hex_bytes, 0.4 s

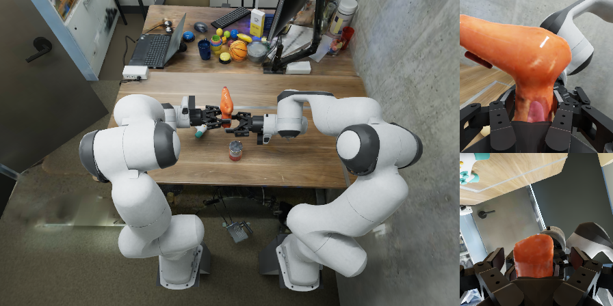R -6 906 615, -99 9 9, -11 -31 -95, 85. L -9 877 630, 99 9 9, 11 -26 -96, 49. Camera 1156, 0 89 46, 100 -1 0

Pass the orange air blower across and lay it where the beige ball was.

8028008027F98077FB00080A8047FF800800800E4B
